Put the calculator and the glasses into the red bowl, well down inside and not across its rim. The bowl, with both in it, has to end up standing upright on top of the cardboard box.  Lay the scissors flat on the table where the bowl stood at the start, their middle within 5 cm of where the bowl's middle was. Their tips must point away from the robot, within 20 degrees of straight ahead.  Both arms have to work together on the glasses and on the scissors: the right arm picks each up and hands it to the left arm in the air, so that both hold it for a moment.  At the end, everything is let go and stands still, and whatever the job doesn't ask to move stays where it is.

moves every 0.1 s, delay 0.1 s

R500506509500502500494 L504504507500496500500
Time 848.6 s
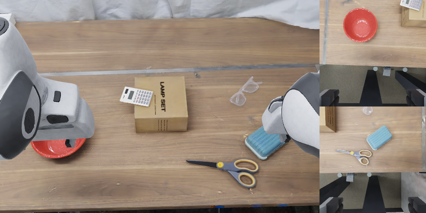C555 R568644334500600499600500502078e571559219 L442644330501600499600499506079e446558216

R501511519500505500494 L508508514500492500500
R502519531500508500500 L514513523500488500500
R502527540498510500500 L519519531499485500500
R503532546497511500500 L522522535498484499500
R502534550496511500500 L522524538498483499500
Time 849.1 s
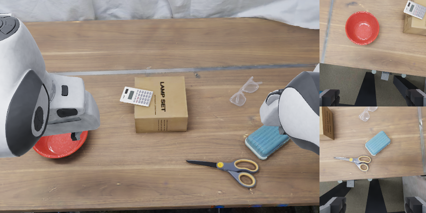C555 R568646340500600503600500496070e570557225 L444646335500600502598500517078e447557220

R502535552496511500500 L522525539497482499500
R501535552496511500500 L521524540498482499500
R500527540497509501500 L516519530498487498500
R499527539497509501500 L516519530498487498500
R499527540498510501500 L516519531498485498500
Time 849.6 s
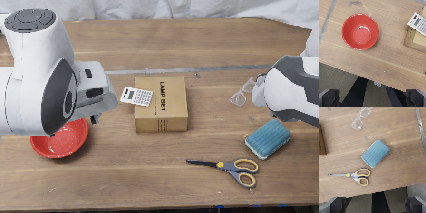C555 R569656355500600501599500484070e569552247 L451652346499600501593501536078e448553236

R499528544498511501500 L518520534499483498500
R499524536498508501500 L516517528499487498500
R499527538498509501500 L517519529499487498500
R499529541498510501500 L517520531499485498500
R500531546499511501500 L519522534499483499500
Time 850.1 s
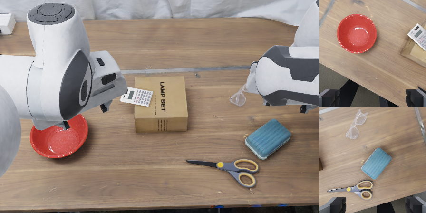C555 R569663367500600501596500473070e569553263 L456657355499600501586500551078e448552249

R499526537499508501500 L515518528499487499500
R500528539499508501500 L516520530498487499500
R500529541499509501500 L515521532499486500500
R500531545499511501500 L517522535499484500500
R500526536499509501500 L513519529499488501500
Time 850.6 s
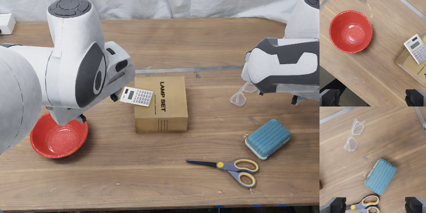C555 R569671380500600501592500462070e569557280 L462662365501600500573499568078e448553262

R500529538498509501500 L514521530499488501500
R500530541499509501500 L514521532499487501500
R501532546499511501500 L517522535500485501500
R501527537499508500500 L514519529500489501500
R501529539499509500500 L516521530500488501500
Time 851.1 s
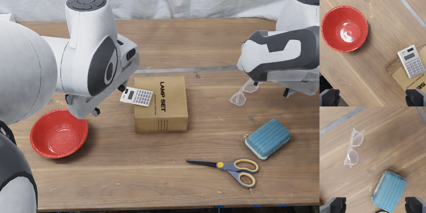C555 R569677392500600500588500453070e569562292 L466667374501600500561499579078e448556273

R501530541499510500500 L518522531500487501500
R502531545500511500500 L520523534500485501500
R502526537499508500500 L517519528500489501500
R502529538499508500500 L517521530500488501500
R501529538499509500500 L515521531500487501500
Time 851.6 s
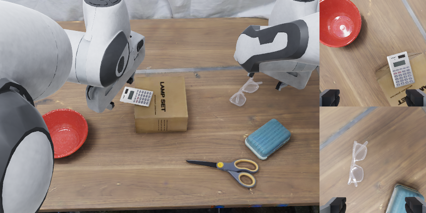C555 R570685404500600501583501444070e570570304 L472672383501600500548499588078e448560283

R500528539499509500500 L515521531500487502500
R499524532498508500500 L511518526500490502500
R499523528498507501500 L510518524500491502500
R499520525498506501500 L508516521499492502500
R499518523498506501500 L507514519499493502500
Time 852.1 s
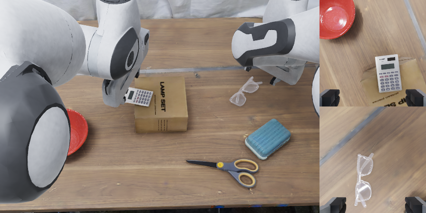C555 R570692414500600501578501437070e569578313 L476676391502600500534499594078e449565292

R499516520498505500500 L506513516499494502500
R498515517499505500500 L505512514499495502500
R498513513499504500500 L504510510499497502500
R498512511499504501500 L503509509499497503500
R498512511498503501500 L503509509499497503500
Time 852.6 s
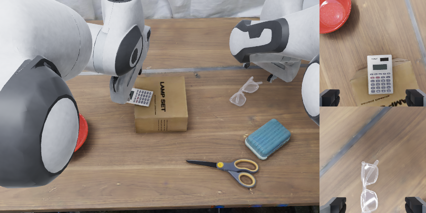C555 R570695420500600501575501434070e569583317 L478679395502600501528499596078e450568296

R499512512498504501500 L503509509499496503500
R499513513498504500500 L503509509499496503500
R499512510499503500500 L502509508499498503500
R498511508 L501508506499499503500
R498509505 L500507504499499503500
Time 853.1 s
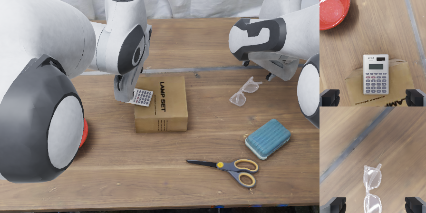C555 R570696423500600501574501432070e569586319 L479680397502600501524499597078e450569298

R498508504 L500506503499499503500
R498507503 L499506503
R498507503 L499506503
R498507503 L500505503
R499505503 L501504502
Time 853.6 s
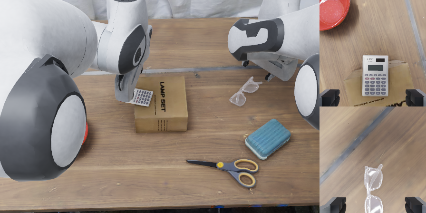C555 R570697423500600501573500432070e568587320 L479681398500600501523499597078e451570299

R500503502 L501502501
hold
hold
R501498499
R500498499
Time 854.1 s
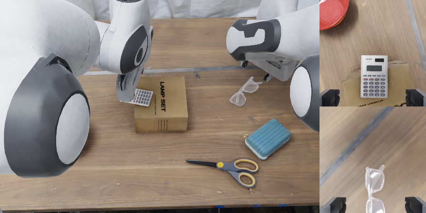C555 R570699424500600500573500431070e568589321 L479682398499600500523500597078e451571300

R500499498
R500499498
R500499498
R500499498
R500499498
R500499498
R500499498
R500499498
R500499498
R500499498
R500499498
R500499498
R500499498
R501509500 L500509501
R503520502500499501500 L500519503500501500500
R504531503500498501500 L501530504
R504538506 L501537505
R504541508501497500500 L502540507
R502533510502497500500 L502533508
R501528512502497501500 L503528508
